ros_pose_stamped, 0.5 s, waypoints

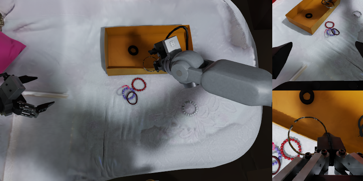R 600 -53 115, 48 19 -85, 37 -93 0, 2. L 422 313 317, 45 -65 -61, -82 -57 -1, 98. Camera 125 54 1104, 34 -2 -94, -5 -100 0
right_pose: {position: {x: 0.6001, y: -0.0527, z: 0.1146}, orientation: {x: -0.946, y: -0.179, z: -0.265, w: 0.051}}
right_gripper: {position: 0.0025}
left_pose: {position: {x: 0.4220, y: 0.3135, z: 0.3175}, orientation: {x: 0.796, y: -0.417, z: 0.390, w: 0.201}}
left_gripper: {position: 0.0983}

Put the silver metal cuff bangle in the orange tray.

right_pose: {position: {x: 0.6538, y: -0.0579, z: 0.0891}, orientation: {x: -0.941, y: -0.175, z: -0.284, w: 0.051}}
right_gripper: {position: 0.0000}
left_pose: {position: {x: 0.4222, y: 0.3134, z: 0.3175}, orientation: {x: 0.796, y: -0.417, z: 0.390, w: 0.201}}
left_gripper: {position: 0.0984}
